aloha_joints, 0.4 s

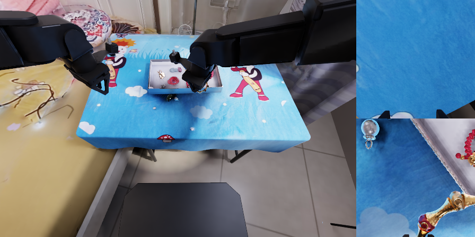R joints -83 20 107 -91 -86 -18 66, 566 -38 77, 8 4 -100, 82 -57 5, 10. L joints 87 -54 -104 106 88 18 -73, 523 262 123, 1 0 -100, -57 -82 0, 29. Torso joints 160. Base. Camera 217 26 469, 50 -1 -87, -1 -100 0
[1.513, -0.939, -1.819, 1.841, 1.543, 0.306, -1.278, 0.29, -1.452, 0.350, 1.874, -1.593, -1.508, -0.314, 1.147, 0.10, 0.160, 0.000, 0.000, 0.000]

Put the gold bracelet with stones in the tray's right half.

[1.513, -0.939, -1.819, 1.841, 1.543, 0.306, -1.278, 0.30, -1.441, 0.380, 1.815, -1.505, -1.484, -0.361, 1.116, 0.03, 0.160, 0.000, 0.000, 0.000]
